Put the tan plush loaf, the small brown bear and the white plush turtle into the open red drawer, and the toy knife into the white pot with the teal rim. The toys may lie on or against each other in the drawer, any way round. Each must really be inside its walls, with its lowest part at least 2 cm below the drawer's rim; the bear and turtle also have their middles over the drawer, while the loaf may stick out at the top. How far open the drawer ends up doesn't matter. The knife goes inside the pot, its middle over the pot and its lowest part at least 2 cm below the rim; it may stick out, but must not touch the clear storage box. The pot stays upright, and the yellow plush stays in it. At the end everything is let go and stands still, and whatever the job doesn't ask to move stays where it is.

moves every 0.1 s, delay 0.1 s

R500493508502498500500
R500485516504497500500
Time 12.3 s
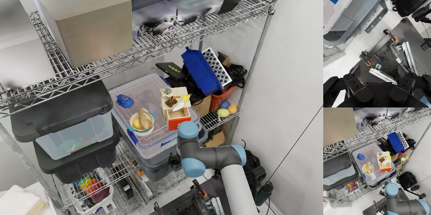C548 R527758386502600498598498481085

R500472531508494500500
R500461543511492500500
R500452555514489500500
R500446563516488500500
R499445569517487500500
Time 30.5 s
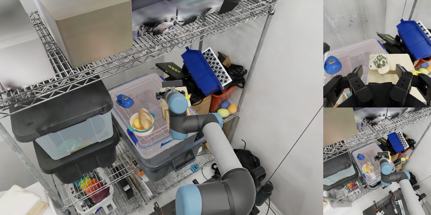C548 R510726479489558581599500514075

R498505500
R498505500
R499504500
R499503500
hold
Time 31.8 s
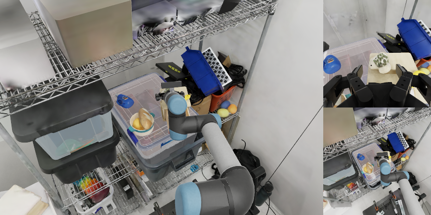C548 R509730480489558581599500514075

R499520525
R499520524
R499513518
R500507512
R501502507
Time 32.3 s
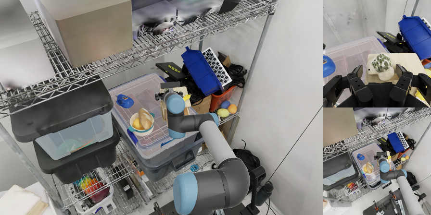C548 R508736487489558580599499514075

R501499504
R501498502501501501460
R501497502501501501460
R501497501501501501460
R501497501
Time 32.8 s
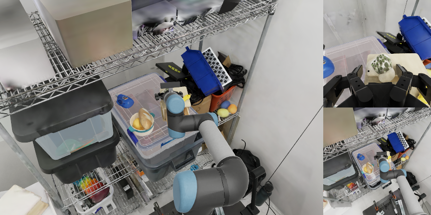C548 R508737488489558581599500513071

R501498501501501500460
R501499500500500500460
R501500500500500500460
R500500500500500500460
R500501500500500500460
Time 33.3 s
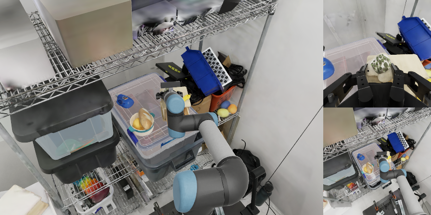C548 R509736488489557581599500513049

R500491498
R500482497
R502476491496500499490
R504473486492499499490
R508478478485499499490
R511484471479498499490
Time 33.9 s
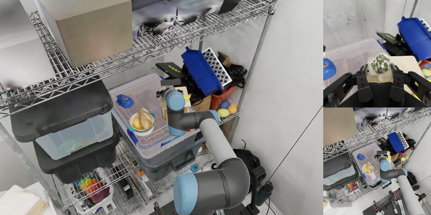C548 R509732487490560579599500513049

R516489460470498499490
R519492451463497499490
R522493444458497499490
R524493438454497499490
R524493436453497499490
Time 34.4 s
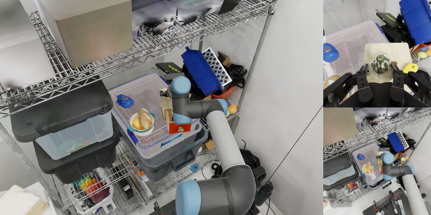C548 R514729476490582556599502515049

R524492436453497499490
R522493441457497499490
R520494447461497499490
R516495457469498499490
R512496466475498499490
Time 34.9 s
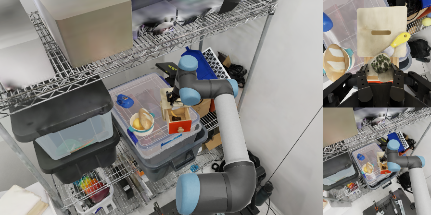C548 R522728459492599513599506516049

R508498477484499500490
R505499486490499500490
R503500492494499500490
R502500496
hold
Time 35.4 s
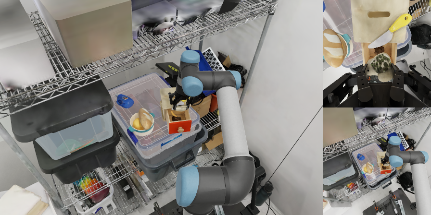C548 R524727452493600496598508516049

hold
hold
hold
hold
hold
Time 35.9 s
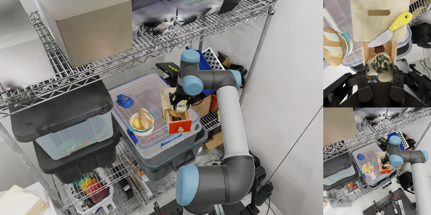C548 R525727452493600495598508516049

R498511503
R497521504501500500490
R495534507
R494544508502500500490
R493545507
R493544506
R493538505
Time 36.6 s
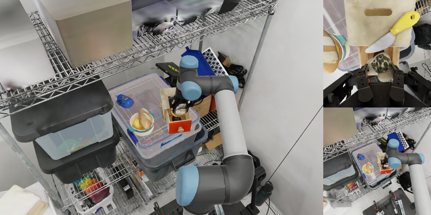C548 R524736454493600496598508516049

R494533504
R495524502
R496516501
R496509500500500500514
R497505499500500500514
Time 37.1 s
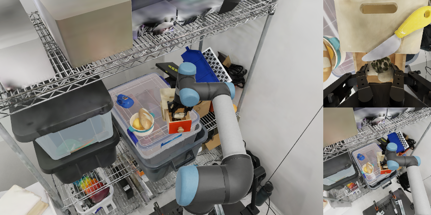C548 R523745455493600497598508516049

R497503499500500500514
R497503498500500500514
R497502498500500500514
R498501499
hold
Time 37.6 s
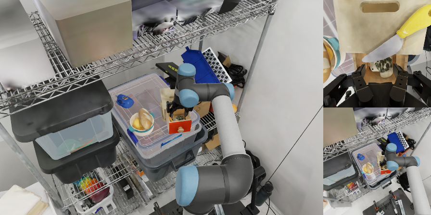C548 R522746455493600497598508516063

hold
hold
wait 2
R501489500
R502479500
R499472499504500501500
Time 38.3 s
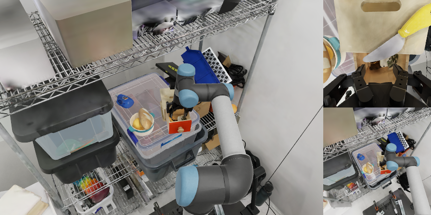C548 R522746455493600497598508516063

R496469497507500501500
R489475493513500502500
R482482489518499503500
R471489483527499504500
R462494478534499505500
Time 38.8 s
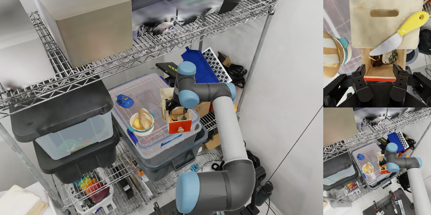C548 R520738453491599506598508517063

R454496473541498506505
R449497470545498506505
R446498467548498507506
R445497465549498507506
R446497465549498507505
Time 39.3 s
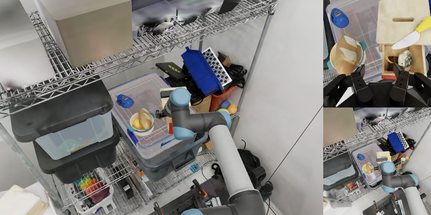C548 R507737446484587546597506522066

R447497464548498507500
R452497467544498507500
R457497469539498506500
R466497474531498505500
R473499479525499504500
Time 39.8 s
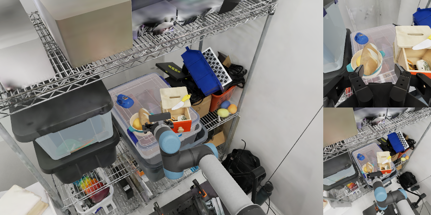C548 R492736436477555580596503526070

R482500486516499503500
R489501491510500502500
R494502495505500501500
R497503498
R499503499
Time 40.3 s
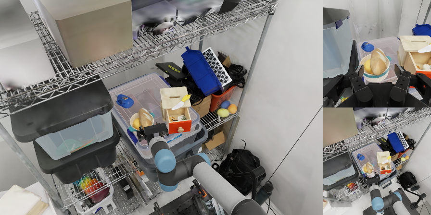C548 R486735432474539588596501527070

R499503500
R500503501
R500503501
hold
hold
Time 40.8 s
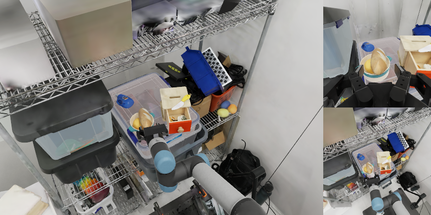C548 R486736432474539589596501527070

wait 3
R497505509
R495512518501502500500
R491520530
R489525539502503500500
R488526542501503500500
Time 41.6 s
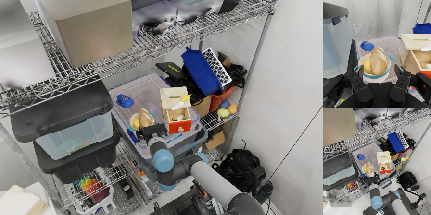C548 R485739435475539589596501526070

R488525542
R490522537
R491519533
R494512524
R496506516
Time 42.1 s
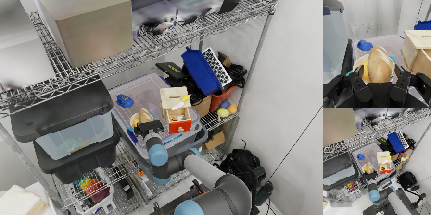C548 R481747446477539589597501524070

R498502509
R499499505
R500498503501500501460
R501497502501500501460
R501497501501500501460
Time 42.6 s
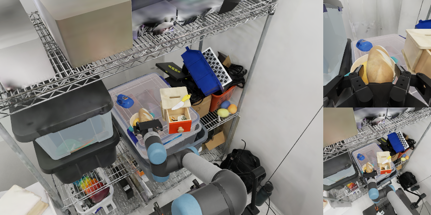C548 R481749449477538589597501524070

R501497501
R500498500501500500460
R500499500500500500460
R500500500500500500460
R500500499500500500460
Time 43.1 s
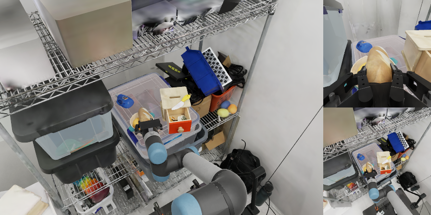C548 R481748449477537590597501524045

R500501499500500500460
R500490498
R501480496
R506471495495503500490
R511465495491506501490
R521462495482510501490
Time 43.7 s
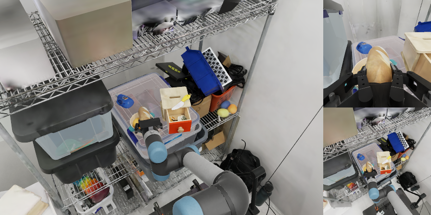C548 R481744449478539589597502524045

R529460495475514502490
R538457495468518503490
R544455495463522503490
R549455494459524504490
R552456492456525504490
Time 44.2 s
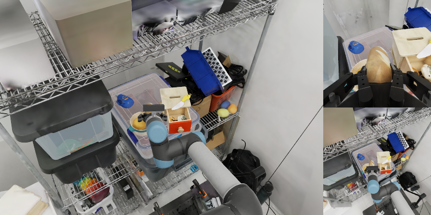C548 R490733449489561578599507508045

R555460491454527504490
R556464490453527504490
R556470490452528505490
R556475490451528505490
R551480490455526504490
